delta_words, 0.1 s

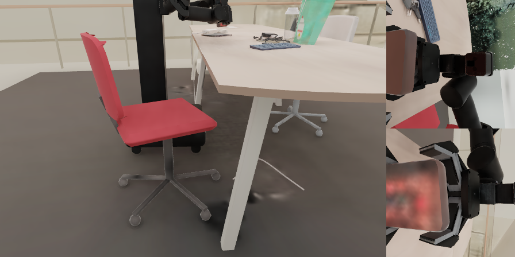R 191 70 1891, -4 21 98, 99 -9 6, 72. L 186 28 1892, 8 31 -95, -99 9 -6, 107. Camera 202, 0 41 91, 100 1 0

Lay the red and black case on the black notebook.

R right 0 close 41 L right 1 up 2 near 3 tipaway 0
